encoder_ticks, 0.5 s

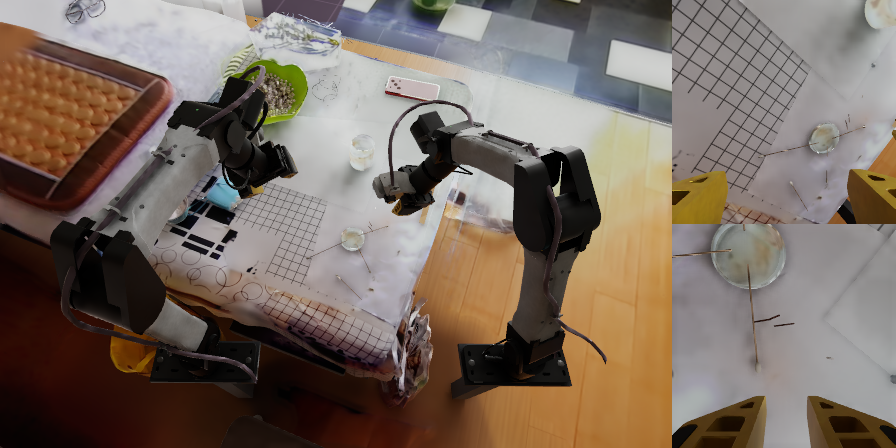R joints 22 117 84 -51 -29 -87, 344 -85 69, -8 49 -87, 94 33 10, 20. L joints -19 86 81 -64 10 -41, 310 176 210, 28 -27 -92, 30 -89 35, 59. Camera -159 45 849, 50 1 -87, 1 -100 0
2293,3375,3002,1472,1720,1054,20,1834,3026,2965,1321,2162,1587,59

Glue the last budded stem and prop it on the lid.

2249,3283,3031,1424,1735,1163,21,1744,3066,2911,1384,2189,1410,41
